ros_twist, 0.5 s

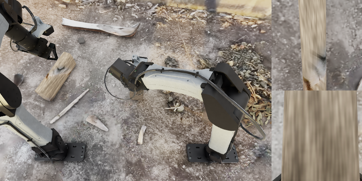R 305 -10 82, 58 -7 -81, -13 -99 0, 60. L 362 378 188, 22 -8 -97, -34 -94 1, 89. Camera -80 -6 711, 46 1 -89, 1 -100 -1

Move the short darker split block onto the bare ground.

right_twist: {linear: {x: -0.001, y: -0.001, z: 0.000}, angular: {x: -0.01, y: 0.00, z: 0.01}}
right_gripper: {position: 0.085}
left_twist: {linear: {x: 0.000, y: 0.000, z: 0.000}, angular: {x: 0.00, y: 0.00, z: 0.00}}
left_gripper: {position: 0.088}
